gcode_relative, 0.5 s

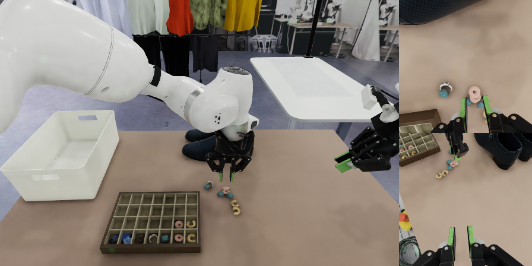R 310 -339 207, 22 53 -82, 92 -38 0, 22. L 415 -79 56, -1 0 -100, -1 -100 0, 29. Camera -95 4 577, 82 0 -57, 0 -100 0

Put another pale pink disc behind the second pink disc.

T1 G91 G1 X0.0 Y0.0 Z0.0 A0.0 B0.0 C0.0 S21.7
T2 G91 G1 X-0.7 Y0.3 Z-35.3 A0.0 B0.0 C0.0 S29.5
